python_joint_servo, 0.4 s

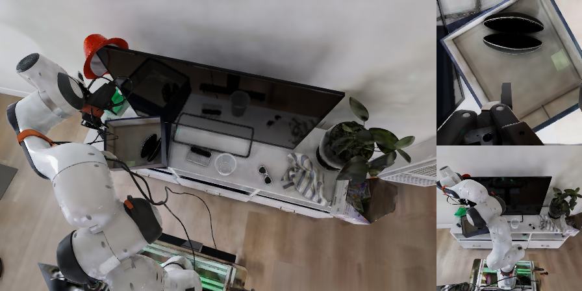R joints 24 19 22 -83 -15 96 -32, 499 396 491, 1 -18 -98, -99 15 -4, 54. Camera 253 -111 1329, 30 8 -95, 27 -96 0
arm.servo_j([0.425, 0.332, 0.381, -1.449, -0.270, 1.672, -0.566])
arm.gripper.move(0.054)

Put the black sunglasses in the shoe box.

arm.servo_j([0.405, 0.337, 0.369, -1.492, -0.226, 1.722, -0.502])
